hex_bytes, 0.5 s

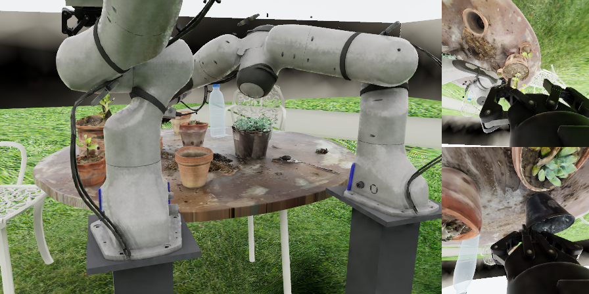R -256 272 1571, -12 79 61, -99 -13 -4, 8. L -341 -24 1068, -12 90 42, -94 2 -33, 88. Camera 358, 0 23 97, 100 0 0

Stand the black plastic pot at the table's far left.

80C80181E80B7FF7FDA9F800800800800800800013
